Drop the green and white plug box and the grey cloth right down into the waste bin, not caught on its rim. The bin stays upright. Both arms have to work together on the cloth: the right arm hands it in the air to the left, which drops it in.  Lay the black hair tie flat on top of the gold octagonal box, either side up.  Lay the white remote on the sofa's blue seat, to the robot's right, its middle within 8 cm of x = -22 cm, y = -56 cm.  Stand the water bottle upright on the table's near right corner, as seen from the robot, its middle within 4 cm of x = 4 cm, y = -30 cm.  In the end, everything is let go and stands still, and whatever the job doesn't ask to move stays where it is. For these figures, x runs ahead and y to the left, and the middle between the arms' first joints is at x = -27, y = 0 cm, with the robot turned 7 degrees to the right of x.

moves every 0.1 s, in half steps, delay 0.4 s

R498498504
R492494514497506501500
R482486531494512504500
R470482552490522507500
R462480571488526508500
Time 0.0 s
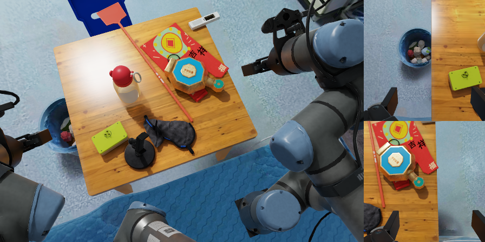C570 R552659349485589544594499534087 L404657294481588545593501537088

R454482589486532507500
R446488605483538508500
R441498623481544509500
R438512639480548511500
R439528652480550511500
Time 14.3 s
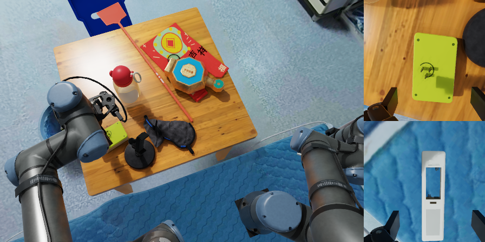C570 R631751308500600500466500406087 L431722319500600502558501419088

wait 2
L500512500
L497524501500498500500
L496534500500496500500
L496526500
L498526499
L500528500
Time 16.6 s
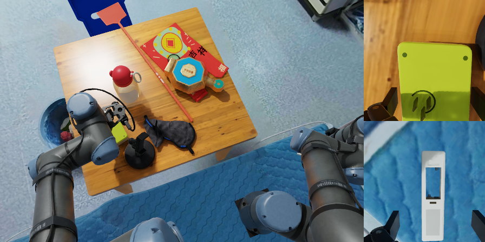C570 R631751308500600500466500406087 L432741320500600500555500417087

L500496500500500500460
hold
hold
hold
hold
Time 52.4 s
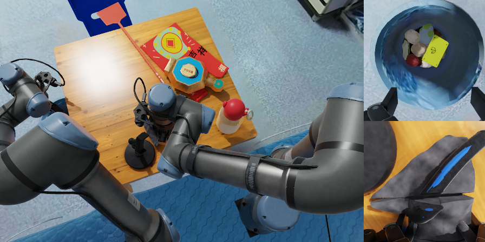C570 R484743327499600500515500599066 L359767359500600500589500454088

hold
hold
hold
hold
R501490498
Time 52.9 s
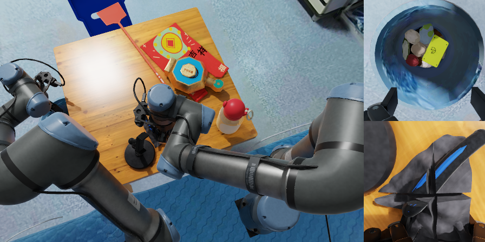C570 R484743327500600500515500599061 L359767359500600500589500454088

R501478498
R500466500
R497464501
R500464500
R500468500
R500480500
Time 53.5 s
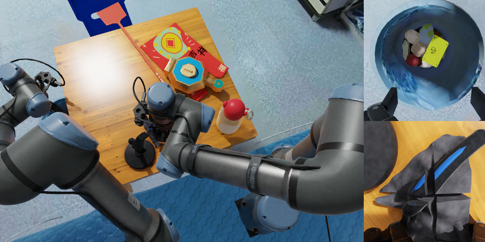C570 R484740327501600500515500599060 L359767359500600500589500454088

R497490501
hold
hold
hold
hold
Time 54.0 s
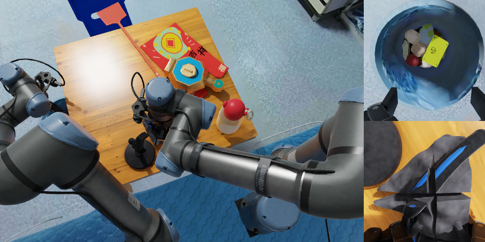C570 R484734327501600500515500599059 L359767359500600500589500454088

R490494507498506504490
R465478524491524509490
R430454554481548518490
R404432588470568524490
R394416619464580528490
R398406645461586529490
R414404659459584528490
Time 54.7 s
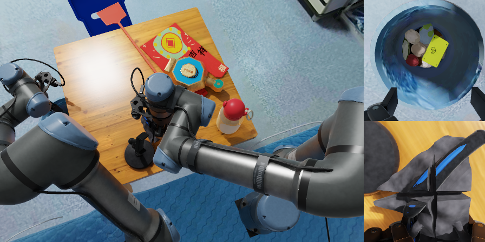C570 R480732330497600497524504597059 L359767359500600500589500454088

R437410656462574527490
R461428632469556521490
R481454588479536513490
R493480541490516507490
R499498508
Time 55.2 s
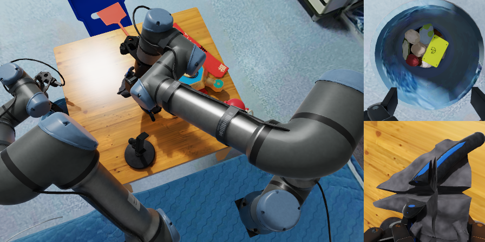C570 R459711359467592480570538561059 L359767359500600500589500454088

hold
hold
hold
hold
hold
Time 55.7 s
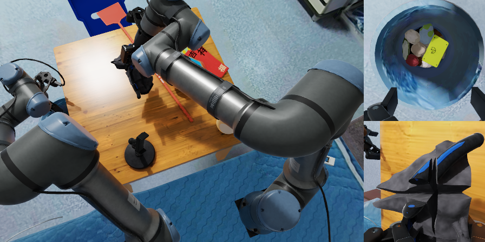C570 R455703374455586477577550540058 L359767359500600500589500454088

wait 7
L504480491502492495500
L515432465506470481500
L531372435512444464500
L545332419515428452500
L550334422514428454500
L540378445510448467500
L520440474505474485500
L505484494502494495500
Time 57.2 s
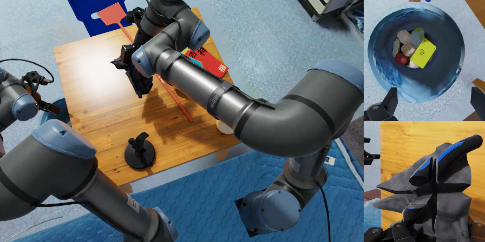C570 R455704373455586477577550540058 L363753352514599506596488474088

hold
hold
hold
hold
L516490503500498496500
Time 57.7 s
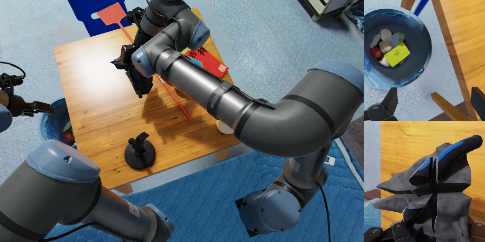C570 R455704373455586477577550540058 L369733343529594518596470500088

L564466509504494482500
L629426516507488466500
L688386520508480447500
L720356517507474435500
L729340512503470429500
L716336507502470431500
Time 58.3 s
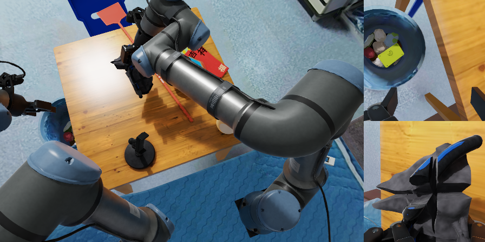C570 R455704373455586477577550540058 L375730344535592520593464502088

L685348502497472437500
L641376499497476448500
L589418498497486468500
L540464498498494486500
L512492499
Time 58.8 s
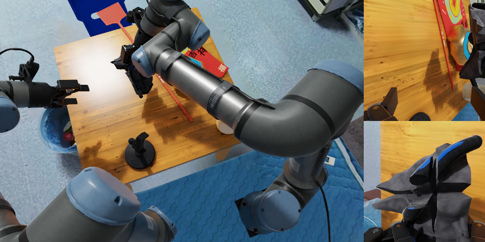C570 R455704373455586477577550540058 L422697347569564534562423517088

hold
hold
hold
L506506505
L518522519
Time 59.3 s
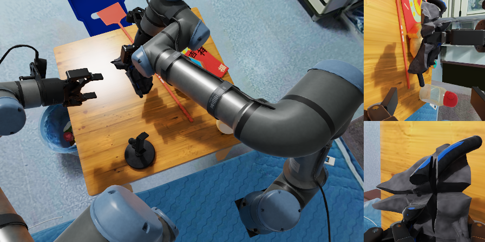C570 R455704373455586477577550540058 L437684347577550539545414523088

L536544538
L556564551499498502500
L573574557
L588576553
L595572547
L592560534501500498500
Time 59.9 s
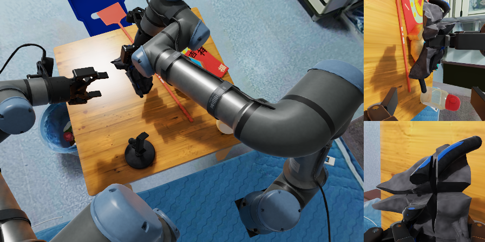C570 R455704373455586477577550540058 L441689351577551539545414523088

L577546523
L552528512502502496500
L526514505
L508504501
hold
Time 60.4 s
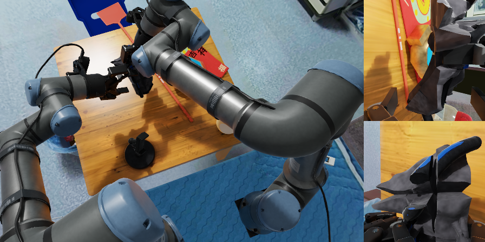C570 R455704373455586477577550540058 L462705362576551540545414523088

hold
hold
L501502498500500500460
L501500498500500500460
L501500498500500500460
L500500500500500500460
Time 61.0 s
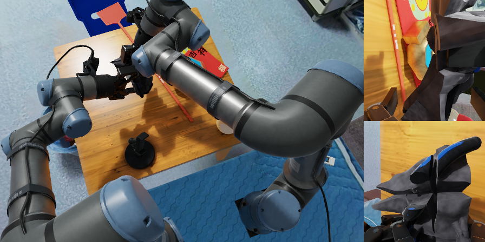C570 R455704373455586477577550540058 L465706363577550539545413522088

L498502499500500500460
L498502499500500500460
L499502497500500500460
L501502498497500501461
L501502498497500501461
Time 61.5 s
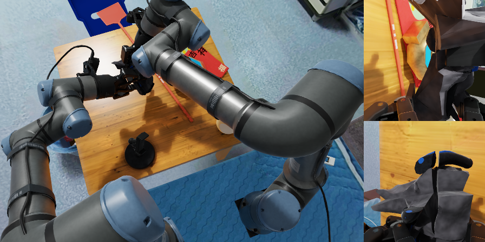C570 R455704373455587477577550540057 L465706363577550540544413522045

L499502497497500501461
L499502497
hold
hold
hold
